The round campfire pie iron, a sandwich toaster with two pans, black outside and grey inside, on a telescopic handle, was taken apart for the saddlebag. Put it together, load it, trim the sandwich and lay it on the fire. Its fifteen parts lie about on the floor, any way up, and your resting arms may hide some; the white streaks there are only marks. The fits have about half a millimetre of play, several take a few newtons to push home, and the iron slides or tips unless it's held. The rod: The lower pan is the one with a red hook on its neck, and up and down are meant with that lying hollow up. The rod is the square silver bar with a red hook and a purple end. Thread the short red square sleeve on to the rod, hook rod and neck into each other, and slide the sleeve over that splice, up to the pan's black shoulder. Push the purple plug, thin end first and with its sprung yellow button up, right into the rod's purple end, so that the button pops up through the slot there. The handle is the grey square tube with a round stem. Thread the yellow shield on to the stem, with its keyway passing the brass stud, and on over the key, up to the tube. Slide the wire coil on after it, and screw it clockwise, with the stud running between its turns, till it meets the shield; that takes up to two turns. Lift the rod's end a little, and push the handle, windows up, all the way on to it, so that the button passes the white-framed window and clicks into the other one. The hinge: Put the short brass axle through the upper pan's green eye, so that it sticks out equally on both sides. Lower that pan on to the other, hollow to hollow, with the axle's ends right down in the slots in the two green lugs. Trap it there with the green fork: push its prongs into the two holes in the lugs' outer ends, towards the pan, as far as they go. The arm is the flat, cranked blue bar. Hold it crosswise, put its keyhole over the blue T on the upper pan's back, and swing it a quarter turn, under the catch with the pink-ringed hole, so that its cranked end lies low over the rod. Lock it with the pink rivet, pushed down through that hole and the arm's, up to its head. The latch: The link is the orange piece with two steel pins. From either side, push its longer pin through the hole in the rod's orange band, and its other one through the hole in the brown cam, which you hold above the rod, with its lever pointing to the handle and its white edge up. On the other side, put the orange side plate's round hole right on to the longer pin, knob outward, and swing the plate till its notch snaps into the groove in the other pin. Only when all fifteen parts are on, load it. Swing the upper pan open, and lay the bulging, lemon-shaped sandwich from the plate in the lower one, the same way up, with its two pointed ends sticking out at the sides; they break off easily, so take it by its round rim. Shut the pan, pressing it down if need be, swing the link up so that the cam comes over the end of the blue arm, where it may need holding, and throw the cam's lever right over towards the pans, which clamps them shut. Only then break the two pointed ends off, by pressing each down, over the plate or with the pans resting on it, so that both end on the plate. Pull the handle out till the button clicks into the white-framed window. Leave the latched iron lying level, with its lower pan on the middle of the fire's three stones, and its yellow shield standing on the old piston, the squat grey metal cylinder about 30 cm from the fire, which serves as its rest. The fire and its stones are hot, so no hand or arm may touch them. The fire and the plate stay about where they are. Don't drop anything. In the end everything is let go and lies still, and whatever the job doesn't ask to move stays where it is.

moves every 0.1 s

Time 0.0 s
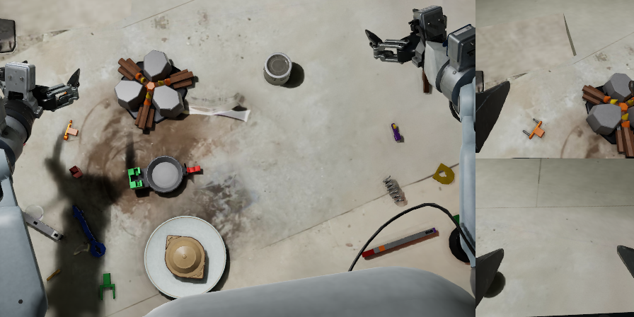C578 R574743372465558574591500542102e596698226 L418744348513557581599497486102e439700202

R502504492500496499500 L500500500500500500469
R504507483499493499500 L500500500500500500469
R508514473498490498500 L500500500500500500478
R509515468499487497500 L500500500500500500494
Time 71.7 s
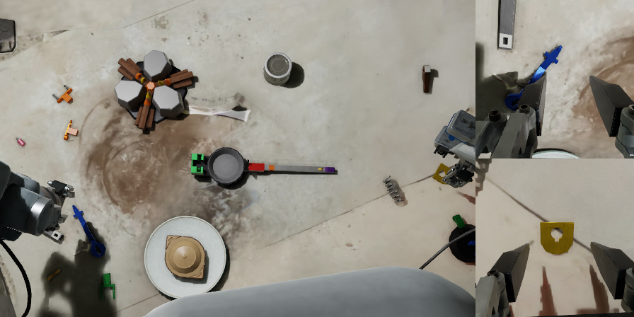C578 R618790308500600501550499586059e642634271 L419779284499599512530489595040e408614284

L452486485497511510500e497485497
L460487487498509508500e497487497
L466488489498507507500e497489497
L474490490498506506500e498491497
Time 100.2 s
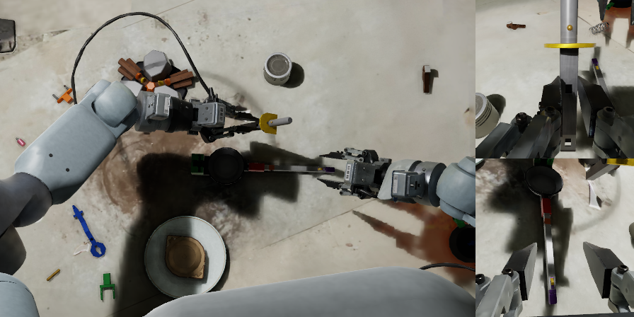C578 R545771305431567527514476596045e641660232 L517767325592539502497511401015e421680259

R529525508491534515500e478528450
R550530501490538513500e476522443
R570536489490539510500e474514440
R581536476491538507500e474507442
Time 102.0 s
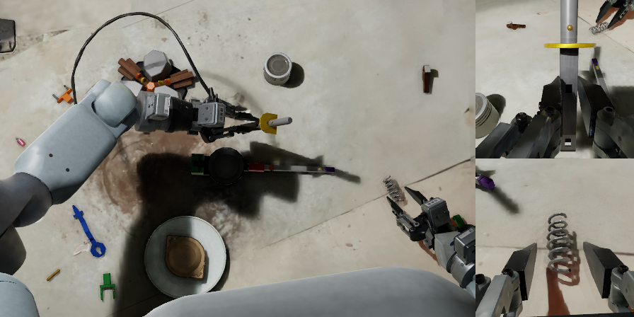C578 R590796296462563568588502548045e623672196 L517767325592539502497511401015e421680259

R496505505
R496505505
R496506505
R496506505
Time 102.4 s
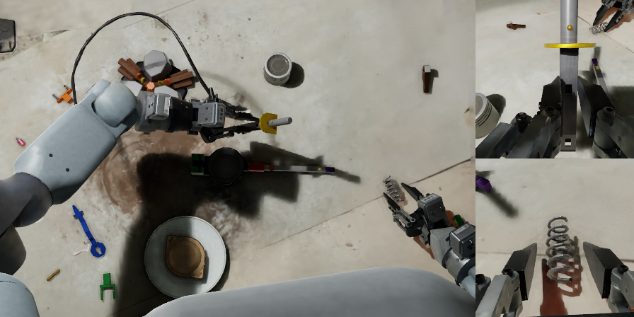C578 R589797298462563568588501548045e622674197 L517767325592539502497511401015e421680259

R497504503
R498502500500500500460
R498502499500500500460
R499501500500500500467
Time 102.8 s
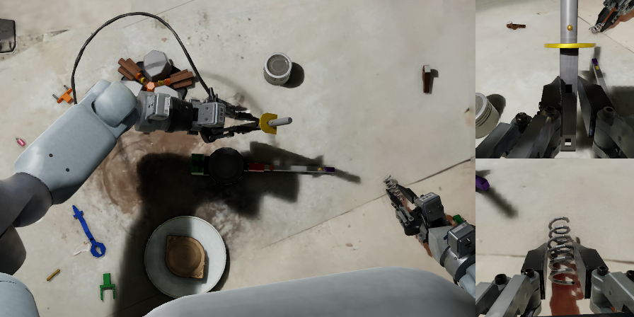C578 R589798299462563568588501548025e621675198 L517767325592539502497511401015e421680259

R499501500499500500477
R499501500499500500477
R499501499500500500477
hold
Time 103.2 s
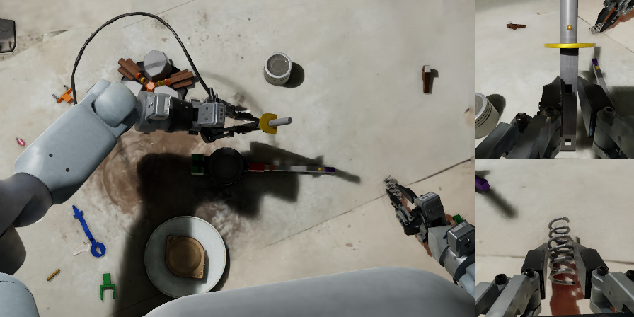C578 R589798299462563568588501548025e621675198 L517767325592539502497511401015e421680259

hold
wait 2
R499490499
R499480499
R500471502
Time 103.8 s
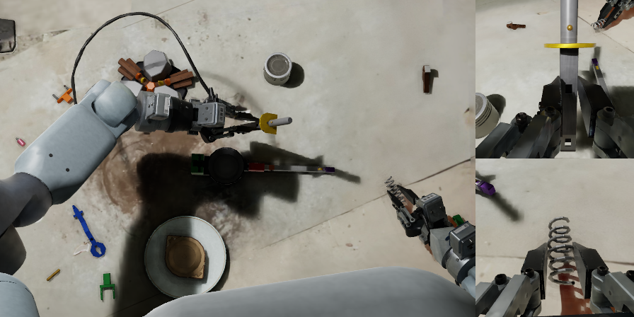C578 R588795298462563567588502548025e623673196 L517767325592539502497511401015e421680259

R499468504502499499490
R494468506505495494490
R489470506507492491490
R486475508509491490490
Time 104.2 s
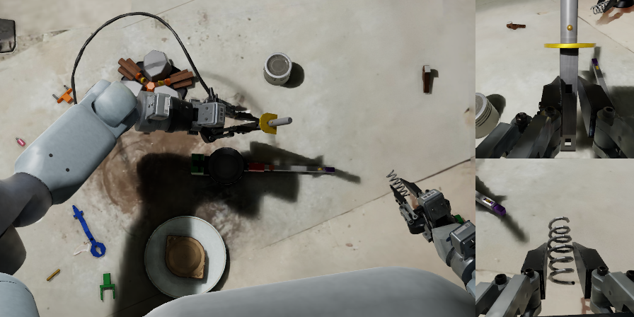C578 R586782300463562570583489554025e628665193 L517767325592539502497511401015e421680259

R487480508510490488490
R486483507510490488490
R485485506510490488490
R485486506509490489490
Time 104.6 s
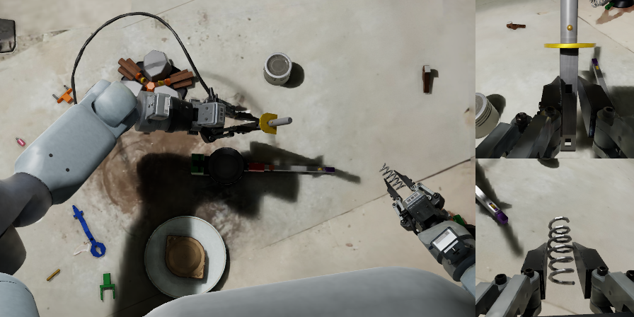C578 R581776302463557573570465562025e629663192 L517767325592539502497511401015e421680259

R486486506509490489490
R487487507510490488490
R486488506509490488490
R487487507509490488490
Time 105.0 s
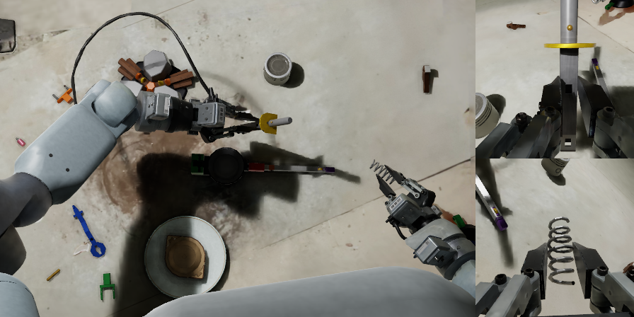C578 R576771304462553576552445565025e630662193 L517767325592539502497511401015e421680259

R487485508510490488490
R487486508510490488490
R486486508510490488490
R487486508510491488490
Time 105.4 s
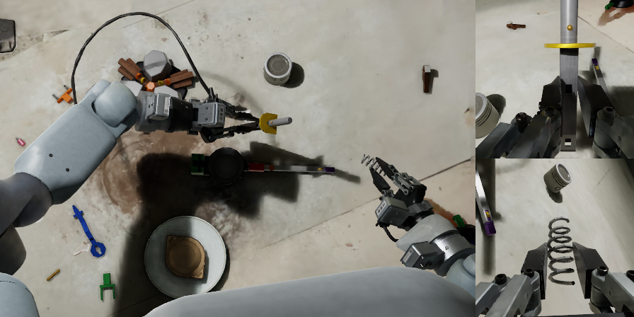C578 R571766307460548578530427561025e631662195 L517767325592539502497511401015e421680259

R487486507509491488490
R487486507509490488490
R486485509510490488490
R487486508510490488490
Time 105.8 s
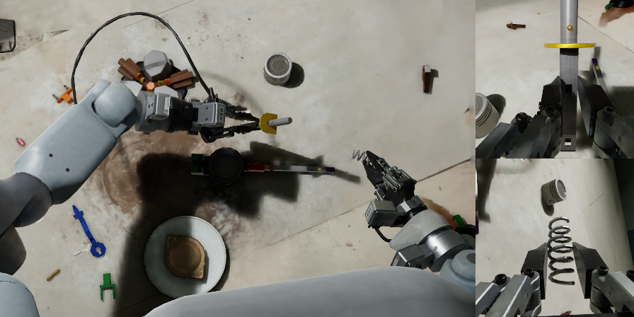C578 R566761309457545578507415552025e633661197 L517767325592539502497511401015e421680259

R487486507510490488490
R487486508510490488490
R486486508509490488490
R487486508510490488490
